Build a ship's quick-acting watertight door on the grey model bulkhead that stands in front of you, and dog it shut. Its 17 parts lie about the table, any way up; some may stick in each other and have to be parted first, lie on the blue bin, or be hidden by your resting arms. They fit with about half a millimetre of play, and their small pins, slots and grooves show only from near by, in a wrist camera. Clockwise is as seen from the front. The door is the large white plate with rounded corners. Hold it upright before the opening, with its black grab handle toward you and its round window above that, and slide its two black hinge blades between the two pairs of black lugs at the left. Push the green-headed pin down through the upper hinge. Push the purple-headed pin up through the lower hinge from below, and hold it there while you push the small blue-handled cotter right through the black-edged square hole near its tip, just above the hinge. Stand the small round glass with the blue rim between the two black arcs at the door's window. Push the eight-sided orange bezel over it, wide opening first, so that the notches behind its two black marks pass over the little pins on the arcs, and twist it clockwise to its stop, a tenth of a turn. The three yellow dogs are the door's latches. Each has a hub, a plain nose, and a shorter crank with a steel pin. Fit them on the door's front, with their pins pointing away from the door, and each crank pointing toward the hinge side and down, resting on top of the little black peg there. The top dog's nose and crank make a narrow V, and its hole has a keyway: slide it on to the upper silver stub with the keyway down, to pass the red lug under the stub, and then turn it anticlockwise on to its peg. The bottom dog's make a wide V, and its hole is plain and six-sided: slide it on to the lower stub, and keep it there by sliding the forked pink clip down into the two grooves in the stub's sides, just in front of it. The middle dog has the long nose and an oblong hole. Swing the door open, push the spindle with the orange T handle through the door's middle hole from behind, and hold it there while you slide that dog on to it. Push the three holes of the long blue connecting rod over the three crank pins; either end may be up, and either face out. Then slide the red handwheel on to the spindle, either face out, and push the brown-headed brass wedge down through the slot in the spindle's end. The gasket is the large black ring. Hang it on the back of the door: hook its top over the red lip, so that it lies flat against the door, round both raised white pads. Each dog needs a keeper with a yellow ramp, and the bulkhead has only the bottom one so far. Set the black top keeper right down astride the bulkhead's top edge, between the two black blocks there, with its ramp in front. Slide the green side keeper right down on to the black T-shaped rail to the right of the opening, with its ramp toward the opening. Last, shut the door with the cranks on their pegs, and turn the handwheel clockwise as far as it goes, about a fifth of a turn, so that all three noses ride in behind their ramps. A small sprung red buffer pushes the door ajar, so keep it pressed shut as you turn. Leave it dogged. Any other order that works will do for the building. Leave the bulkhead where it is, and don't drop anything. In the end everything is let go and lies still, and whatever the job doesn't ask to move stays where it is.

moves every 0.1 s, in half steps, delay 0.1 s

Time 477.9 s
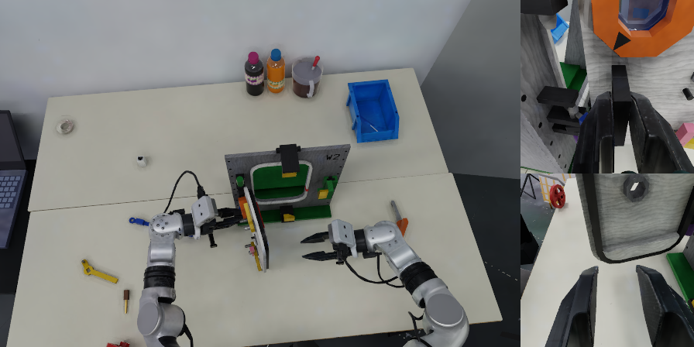C564 R521719312406533498500507600028e579687271 L487715332593526526527500404010e449700273

R561522513489540487500
R559522513487540487500
R561524511487540487500
R561524511487540487500
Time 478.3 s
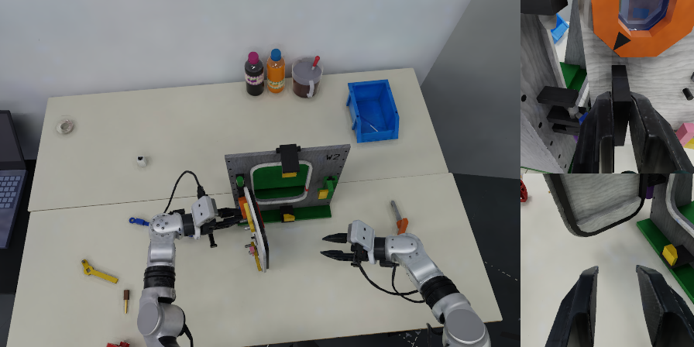C564 R531722315410540517523510597028e584684265 L487715332593526526527500404010e449700273

R563526512487542487500
R565526514487542487500
R567526514487542485500
R567526514485542485500
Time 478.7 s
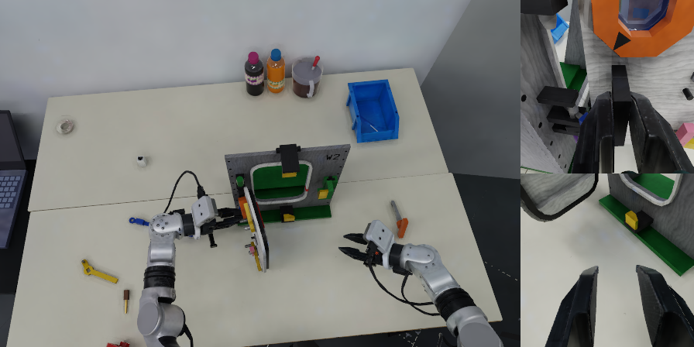C564 R543724318421548537548513587028e587680260 L487715332593526526527500404010e449700273

R569528512485544485500
R571530512485544487500
R573530512487544487500
R573530512487544485500
